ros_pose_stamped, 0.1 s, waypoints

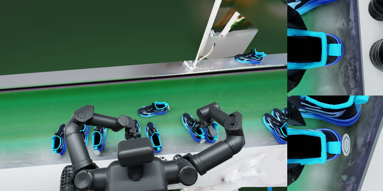R 341 -469 97, 0 1 -100, -31 95 1, 70. L 311 33 97, 0 0 -100, 7 100 0, 72. Camera -88 -48 1419, 51 -2 -86, -8 -100 -3
right_pose: {position: {x: 0.3406, y: -0.4689, z: 0.0970}, orientation: {x: 0.157, y: -0.988, z: -0.003, w: 0.001}}
right_gripper: {position: 0.0702}
left_pose: {position: {x: 0.3110, y: 0.0333, z: 0.0967}, orientation: {x: -0.037, y: -0.999, z: -0.002, w: 0.002}}
left_gripper: {position: 0.0723}

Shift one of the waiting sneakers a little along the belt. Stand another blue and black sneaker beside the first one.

right_pose: {position: {x: 0.3420, y: -0.4687, z: 0.0980}, orientation: {x: 0.158, y: -0.987, z: -0.003, w: -0.001}}
right_gripper: {position: 0.0299}
left_pose: {position: {x: 0.3121, y: 0.0322, z: 0.0985}, orientation: {x: -0.035, y: -0.999, z: -0.003, w: 0.004}}
left_gripper: {position: 0.0312}
